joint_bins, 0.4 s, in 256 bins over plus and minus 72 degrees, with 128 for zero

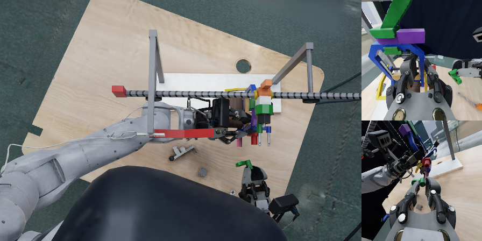R joints -119 -54 68 -99 -49 -19 -33, 279 -152 157, 86 51 0, 43 -73 -54, 14. L joints 69 -77 -43 -74 82 -28 21, 378 -113 199, 35 -94 0, -94 -35 -1, 15. Camera 193 9 1092, 15 6 -99, 37 -93 0

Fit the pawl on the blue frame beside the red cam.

131 110 129 134 144 120 113 0 128 128 128 128 128 128 128 0
